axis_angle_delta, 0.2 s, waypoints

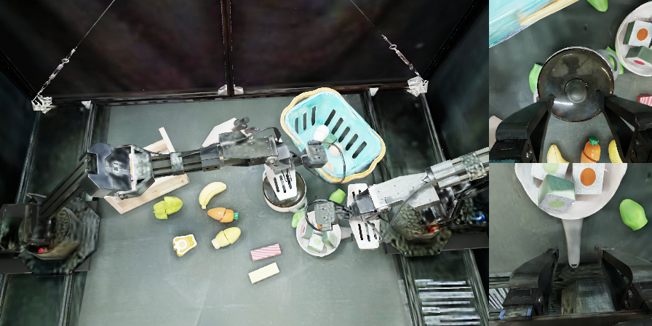R -29 -299 70, 0 -3 -100, 100 -1 0, 44. L 90 -125 91, 5 -25 -97, -99 -16 -1, 49. Camera -252 -10 973, 42 -2 -91, -5 -100 0

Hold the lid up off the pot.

right position: -0.1 -0.4 -2.4; rotation: -0.16 -0.03 -0.99 0.4; gripper: 4.4
left position: -0.6 -0.3 -0.2; rotation: -0.95 0.04 -0.31 1.5; gripper: 5.0
